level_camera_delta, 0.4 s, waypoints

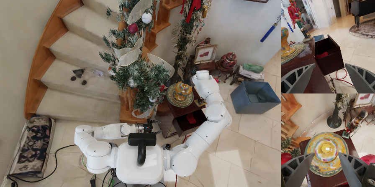R 400 1115 784, -2 86 50, 100 0 4, 50. L 170 1306 482, 93 31 21, 12 28 -95, 59. Camera 1382, 1 85 52, 100 -1 0

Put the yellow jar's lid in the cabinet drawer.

R497551524499500500494 L500500500500500500501
